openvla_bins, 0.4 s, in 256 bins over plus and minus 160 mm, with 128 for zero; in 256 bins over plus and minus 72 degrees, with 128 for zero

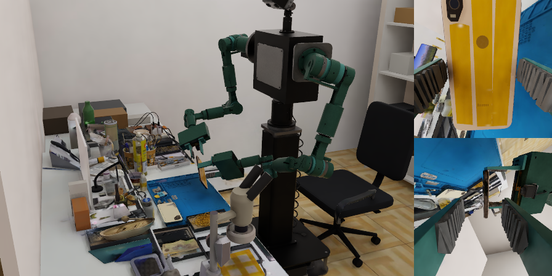R -46 74 1982, 15 69 -71, 90 -39 -19, 41. L -11 149 1898, -91 21 37, 42 60 68, 78. Camera 915, 0 -94 -34

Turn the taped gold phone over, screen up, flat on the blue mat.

135 143 112 127 129 127 104 128 128 128 128 128 128 208
